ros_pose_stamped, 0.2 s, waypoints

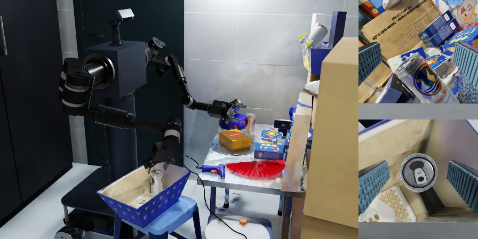R 325 -276 22, -39 40 -83, 71 70 0, 72. L 601 276 143, 93 -36 7, -24 -74 -63, 84. Camera 942 -1678 822, -32 88 -34, 94 34 0
right_pose: {position: {x: 0.3246, y: -0.2757, z: 0.0222}, orientation: {x: -0.371, y: -0.882, z: -0.113, w: 0.269}}
right_gripper: {position: 0.0717}
left_pose: {position: {x: 0.6012, y: 0.2762, z: 0.1435}, orientation: {x: -0.589, y: 0.342, z: -0.723, w: 0.114}}
left_gripper: {position: 0.0836}

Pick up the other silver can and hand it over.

right_pose: {position: {x: 0.3247, y: -0.2757, z: 0.0221}, orientation: {x: -0.371, y: -0.882, z: -0.113, w: 0.269}}
right_gripper: {position: 0.0719}
left_pose: {position: {x: 0.6117, y: 0.2991, z: 0.1250}, orientation: {x: -0.666, y: 0.275, z: -0.691, w: 0.067}}
left_gripper: {position: 0.0844}
